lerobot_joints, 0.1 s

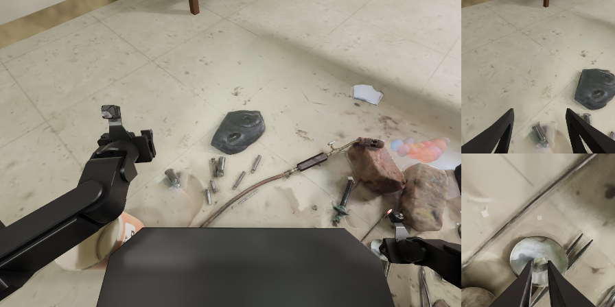R joints 4 53 50 -64 -68 -5 25, 272 -470 29, 9 0 -100, -2 -100 0, 17. L joints 9 -44 -47 116 41 55 -24, 520 269 329, 86 7 -50, 9 -100 1, 58. Torso joints 329. Base. Camera 219 27 765, 49 1 -87, 1 -100 -1
{"right_j1.pos": 4.3, "right_j2.pos": 52.7, "right_j3.pos": 50.4, "right_j4.pos": -64.1, "right_j5.pos": -68.0, "right_j6.pos": -4.7, "right_j7.pos": 25.5, "right_grip.pos": 17, "left_j1.pos": 8.6, "left_j2.pos": -44.2, "left_j3.pos": -46.6, "left_j4.pos": 115.5, "left_j5.pos": 40.7, "left_j6.pos": 55.3, "left_j7.pos": -24.2, "left_grip.pos": 58, "t1.pos": 328.8, "forward.pos": 0.0, "left.pos": 0.0, "turn_left.pos": 0.0}

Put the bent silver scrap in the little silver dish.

{"right_j1.pos": 4.3, "right_j2.pos": 52.7, "right_j3.pos": 50.4, "right_j4.pos": -64.1, "right_j5.pos": -68.0, "right_j6.pos": -4.7, "right_j7.pos": 25.5, "right_grip.pos": 30, "left_j1.pos": 8.6, "left_j2.pos": -44.2, "left_j3.pos": -46.6, "left_j4.pos": 115.5, "left_j5.pos": 40.7, "left_j6.pos": 55.3, "left_j7.pos": -24.2, "left_grip.pos": 59, "t1.pos": 328.8, "forward.pos": -0.1, "left.pos": 0.2, "turn_left.pos": 0.0}
